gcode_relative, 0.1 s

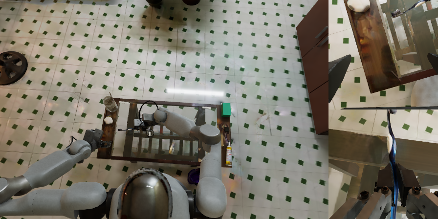R 446 163 31, -8 63 -77, 99 12 0, 9. L 332 327 173, 40 -12 -91, -29 -96 -1, 98. Camera 44 -40 1473, 36 0 -93, 3 -100 1

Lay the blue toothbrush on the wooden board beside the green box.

T1 G91 G1 X0.8 Y0.3 Z3.1 A0.1 B-0.1 C0.0 S0.0
T2 G91 G1 X0.0 Y0.0 Z0.0 A0.0 B0.0 C0.0 S98.3
